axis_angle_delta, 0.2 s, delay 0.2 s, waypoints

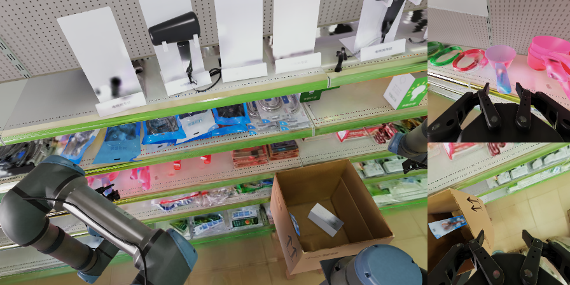R 376 -788 -129, 8 -3 -100, -34 -94 0, 87. L 561 601 -172, 77 25 -59, 30 -95 -1, 66. Camera -84 46 914, 62 0 -79, -13 -99 -10

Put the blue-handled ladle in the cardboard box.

right position: 0.0 0.0 -0.1; rotation: 0.00 -0.45 0.89 0.5; gripper: 8.7
left position: 4.3 1.1 -3.1; rotation: -0.06 0.04 1.00 6.9; gripper: 6.6
